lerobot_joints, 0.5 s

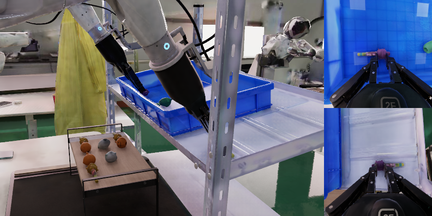R joints 110 -66 -70 36 -104 -61 102, 712 -236 340, 57 15 -81, 5 -99 -14, 14. L joints -111 58 70 -38 101 64 -97, 687 305 337, 57 -12 -81, 0 -99 15, 16. Camera 349 -890 620, 32 91 -27, 94 -33 0
{"right_j1.pos": 109.7, "right_j2.pos": -66.0, "right_j3.pos": -69.8, "right_j4.pos": 36.2, "right_j5.pos": -104.4, "right_j6.pos": -61.3, "right_j7.pos": 101.9, "right_grip.pos": 15, "left_j1.pos": -111.3, "left_j2.pos": 58.1, "left_j3.pos": 70.2, "left_j4.pos": -38.1, "left_j5.pos": 101.4, "left_j6.pos": 64.2, "left_j7.pos": -97.2, "left_grip.pos": 17}

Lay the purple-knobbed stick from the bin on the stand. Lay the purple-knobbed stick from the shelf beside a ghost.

{"right_j1.pos": 112.9, "right_j2.pos": -65.8, "right_j3.pos": -69.7, "right_j4.pos": 37.0, "right_j5.pos": -104.3, "right_j6.pos": -64.6, "right_j7.pos": 102.6, "right_grip.pos": 0, "left_j1.pos": -114.5, "left_j2.pos": 57.6, "left_j3.pos": 70.4, "left_j4.pos": -39.3, "left_j5.pos": 101.6, "left_j6.pos": 67.7, "left_j7.pos": -98.4, "left_grip.pos": 0}
